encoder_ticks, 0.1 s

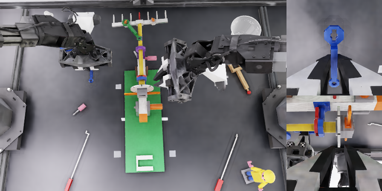R joints -14 -3 28 15 31 154, 71 -36 171, -1 58 -82, -100 -3 -1, 12. L joints 29 11 30 -1 51 -61, 157 166 44, -2 2 -100, 0 -100 -2, 7. Camera -156 -7 800, 29 1 -96, -1 -100 -1
1887,2016,2368,2218,2405,3802,12,2373,2170,2386,2040,2625,1358,7

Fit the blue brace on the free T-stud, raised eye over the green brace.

1887,2016,2368,2218,2405,3802,13,2372,2153,2374,2040,2641,1356,0
